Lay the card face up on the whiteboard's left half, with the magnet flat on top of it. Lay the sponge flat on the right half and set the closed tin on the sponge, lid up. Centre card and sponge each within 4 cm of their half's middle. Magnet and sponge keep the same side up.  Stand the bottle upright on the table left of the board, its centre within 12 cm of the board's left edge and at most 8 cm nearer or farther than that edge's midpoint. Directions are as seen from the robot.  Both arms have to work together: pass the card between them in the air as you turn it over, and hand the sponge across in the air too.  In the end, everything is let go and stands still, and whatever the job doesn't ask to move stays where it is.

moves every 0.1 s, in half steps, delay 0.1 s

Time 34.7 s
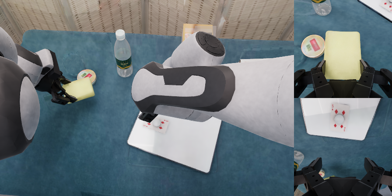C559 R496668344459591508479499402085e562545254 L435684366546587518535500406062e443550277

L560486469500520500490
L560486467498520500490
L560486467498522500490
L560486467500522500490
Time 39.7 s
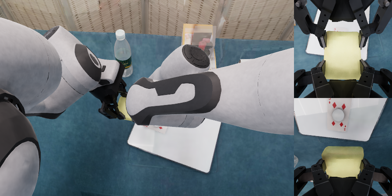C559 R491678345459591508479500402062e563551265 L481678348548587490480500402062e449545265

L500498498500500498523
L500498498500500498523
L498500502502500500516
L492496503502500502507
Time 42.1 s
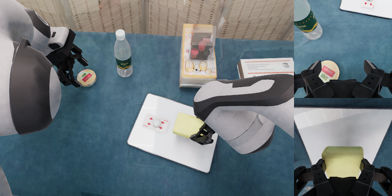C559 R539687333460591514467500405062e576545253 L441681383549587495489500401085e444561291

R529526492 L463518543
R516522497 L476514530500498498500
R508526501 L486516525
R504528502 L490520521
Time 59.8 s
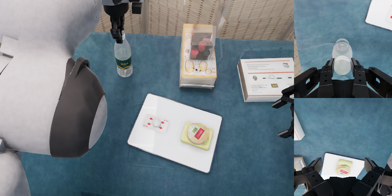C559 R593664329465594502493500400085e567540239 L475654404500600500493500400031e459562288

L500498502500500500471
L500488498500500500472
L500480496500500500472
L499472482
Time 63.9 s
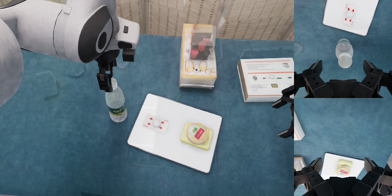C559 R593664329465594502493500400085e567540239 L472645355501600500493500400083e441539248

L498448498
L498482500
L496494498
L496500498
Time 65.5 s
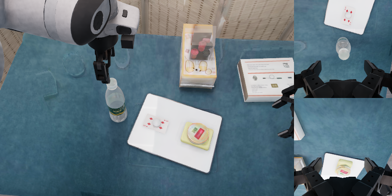C559 R593664329465594502493500400085e567540239 L472636355499600499493499400085e439539245

done
